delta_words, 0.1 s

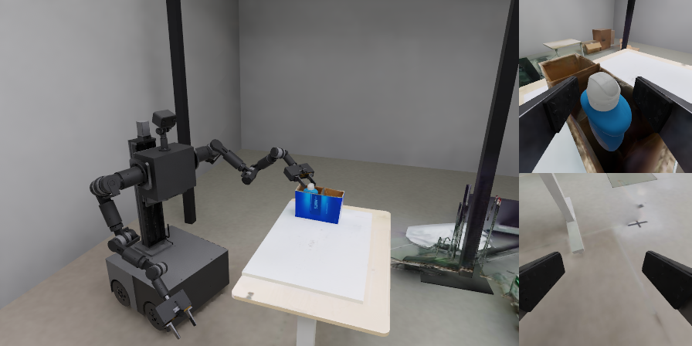R -334 1198 1206, 57 70 -43, -62 2 -79, 86. L 282 721 1783, 42 34 -84, -89 1 -45, 59. Base. Camera 911, 0 34 94, 100 0 0

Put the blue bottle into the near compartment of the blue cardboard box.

R right 0 L left 11 up 22 away 18 tipaway 0 open 12 B500500500
